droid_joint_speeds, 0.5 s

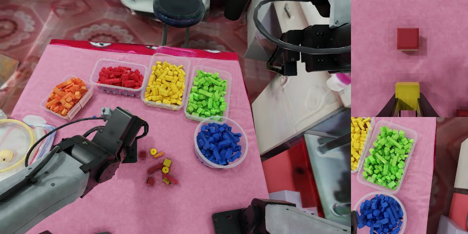R joints -12 77 99 -83 -5 -10, 280 -277 313, 48 -1 -88, -1 -100 0, 98. L joints -38 79 36 -25 -15 -30, 245 97 38, 44 -1 -90, -7 -100 -2, 17. Camera 66 12 560, 43 -15 -89, -14 -99 9

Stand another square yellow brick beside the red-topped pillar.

[0.00, 0.00, 0.00, 0.00, 0.00, 0.00, 0.00, 0.00, -0.01, -0.01, 0.00, 0.00, 0.01, 0.88]
